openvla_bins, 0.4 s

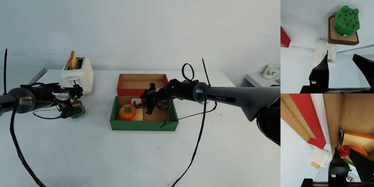R 9 39 585, -54 24 81, -15 92 -37, 32. L -338 6 551, -37 0 93, -88 34 -34, 77. Camera 512, 2 -73 -68

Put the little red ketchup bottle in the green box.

128 127 127 128 128 128 67 128 128 128 128 128 128 199
